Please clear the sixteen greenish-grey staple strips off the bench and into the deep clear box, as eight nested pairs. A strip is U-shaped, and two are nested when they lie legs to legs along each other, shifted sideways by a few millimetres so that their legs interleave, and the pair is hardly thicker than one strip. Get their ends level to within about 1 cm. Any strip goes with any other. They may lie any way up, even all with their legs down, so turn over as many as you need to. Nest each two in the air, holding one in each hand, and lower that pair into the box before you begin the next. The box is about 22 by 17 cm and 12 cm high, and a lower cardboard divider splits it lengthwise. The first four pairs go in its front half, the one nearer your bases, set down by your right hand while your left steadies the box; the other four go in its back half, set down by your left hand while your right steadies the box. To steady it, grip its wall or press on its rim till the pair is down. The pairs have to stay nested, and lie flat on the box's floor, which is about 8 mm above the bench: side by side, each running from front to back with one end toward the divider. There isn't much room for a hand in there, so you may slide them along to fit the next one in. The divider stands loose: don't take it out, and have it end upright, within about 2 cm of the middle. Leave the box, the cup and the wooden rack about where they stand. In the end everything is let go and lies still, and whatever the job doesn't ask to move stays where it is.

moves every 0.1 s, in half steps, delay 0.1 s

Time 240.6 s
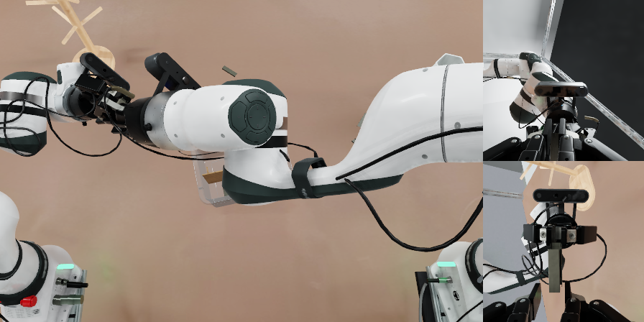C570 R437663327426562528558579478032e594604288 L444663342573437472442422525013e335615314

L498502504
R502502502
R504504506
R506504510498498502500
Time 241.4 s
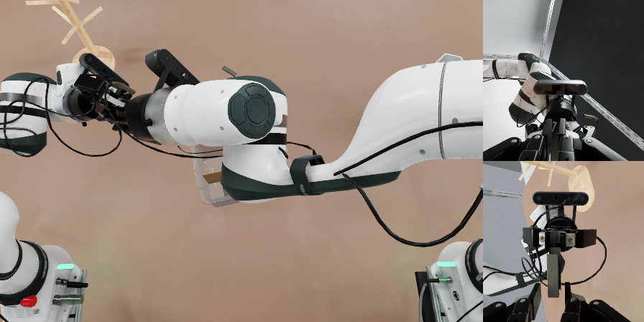C570 R437663329427562527558578478032e594604289 L444663342572436473442423526013e335616314

R504500494
R504500494
R504500496
R506502496498498502468
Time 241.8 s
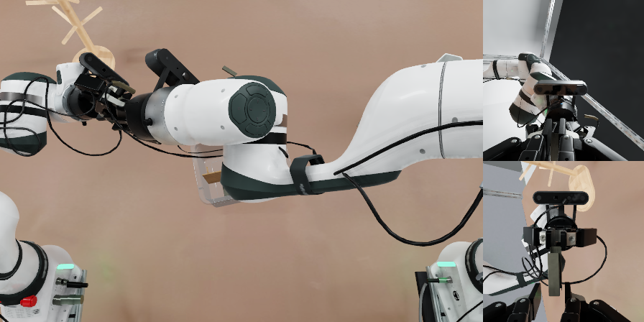C570 R437663328426562527558579478032e594604290 L444663342573437473442423525013e335616314

R506504498498498500468
R506504498498498500470
R504496500500500500484
R504496500500500500484
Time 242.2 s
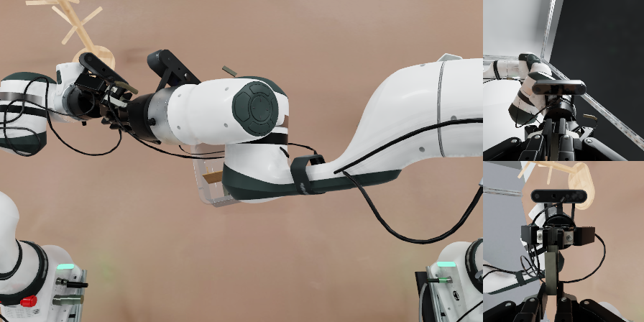C570 R437664328426562525558579478016e595604290 L444663343573437473442423525013e335616314

R504496500500500500484
R504496500
R504496500
R504496500
R504496500
R504496500
R504496500
R504496500
R502496500
R502496500
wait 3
L498500498500502500519
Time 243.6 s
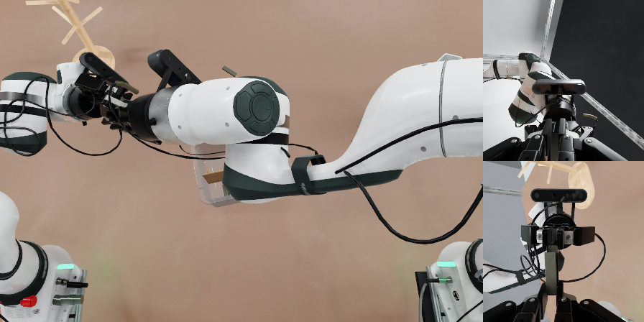C570 R437664328425562525558579478015e595604290 L444663342573437473442423525013e335616314

L498500498500502500519
L498502498500502500519
L498500500500502500511
R500506498
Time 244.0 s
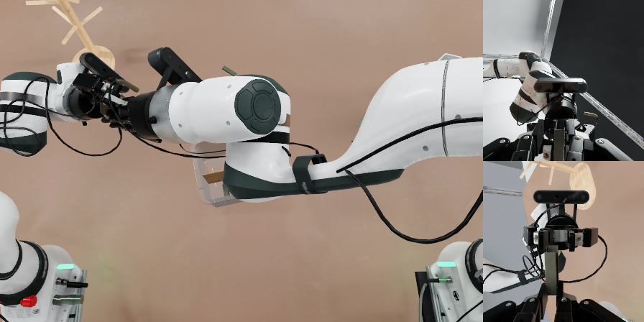C570 R438662328425561525557579478015e595604290 L444663342573437472442422525032e335616314

R500512496
R500512496
R498510498
R498506498
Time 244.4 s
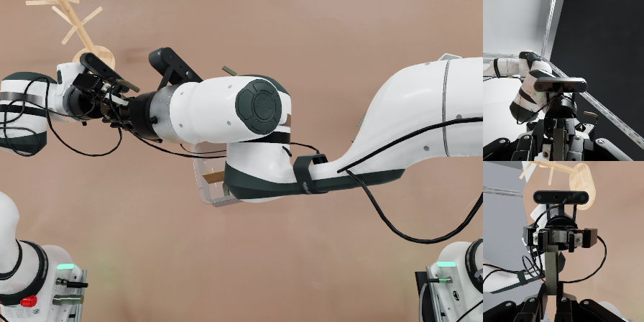C570 R438663328425562525558579478015e595604290 L444663342573437472442422526032e335616314

R496502498
R496502498
R496502498 L494498492500498500500
R496502498 L492498482
R496502500 L490496474502496500500
L490496474
L490496472502494500500
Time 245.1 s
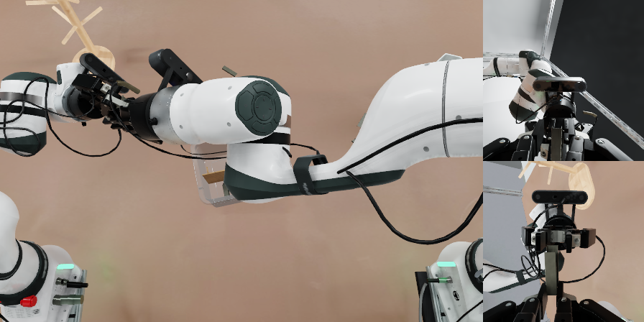C570 R438663328425562525558579478015e595604290 L443663341572437472442423526032e334616314

L490496468504492502500
L492494466504492502500
L495494462506492502500
L495496460506492504500
